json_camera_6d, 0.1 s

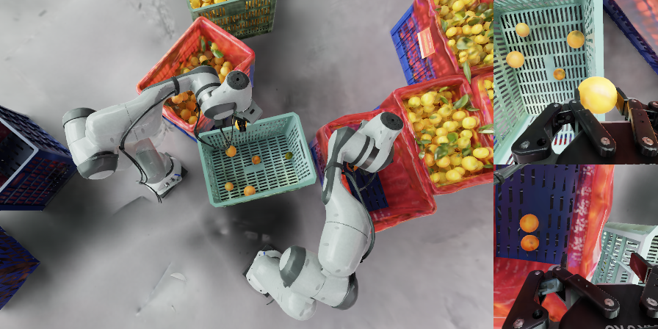R 412 -18 1019, -3 32 95, -91 38 -16, 85. L -24 -180 1056, 1 22 98, -13 -97 22, 50. Camera 1350, 0 -18 -98
{"right": {"position": [0.412, -0.018, 1.019], "rotation": [0.405, 0.869, -0.285, -0.914, 0.375, -0.155], "gripper": 0.085}, "left": {"position": [-0.024, -0.180, 1.056], "rotation": [-0.991, 0.130, -0.022, -0.132, -0.968, 0.216], "gripper": 0.050}}

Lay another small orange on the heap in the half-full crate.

{"right": {"position": [0.378, -0.011, 1.018], "rotation": [0.386, 0.866, -0.319, -0.922, 0.359, -0.142], "gripper": 0.085}, "left": {"position": [-0.040, -0.205, 1.051], "rotation": [-0.991, 0.132, -0.001, -0.129, -0.969, 0.212], "gripper": 0.011}}
